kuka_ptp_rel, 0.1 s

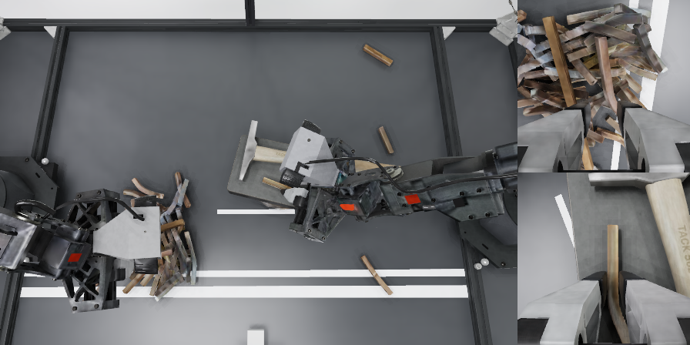R joints 3 2 38 -43 23 61, 25 -55 105, 23 57 -79, 93 -36 1, 8. L joints -20 -14 39 6 55 -29, -84 185 136, 2 -19 -98, -99 -10 0, 19. Camera -131 -13 704, 29 1 -96, 0 -100 -1

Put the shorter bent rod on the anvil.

R: GRIP(28.1)
L: GRIP(20.0)
